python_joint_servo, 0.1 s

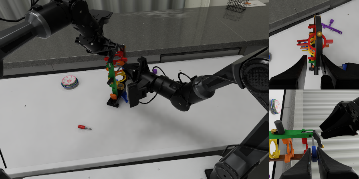R joints 29 91 -28 -16 -59 -81, 326 -37 202, 76 65 0, -1 1 100, 7. L joints -38 99 -98 4 55 -13, 376 30 240, 52 -28 -81, -45 -89 2, 25. Camera -172 -31 582, 72 -4 -70, -9 -99 -4
right.servo_j([0.510, 1.580, -0.489, -0.284, -1.021, -1.406])
right.gripper.move(0.007)
left.servo_j([-0.666, 1.727, -1.709, 0.074, 0.969, -0.224])
left.gripper.move(0.025)

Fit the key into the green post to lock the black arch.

right.servo_j([0.525, 1.610, -0.513, -0.259, -1.008, -1.409])
right.gripper.move(0.000)
left.servo_j([-0.679, 1.709, -1.751, 0.063, 0.999, -0.204])
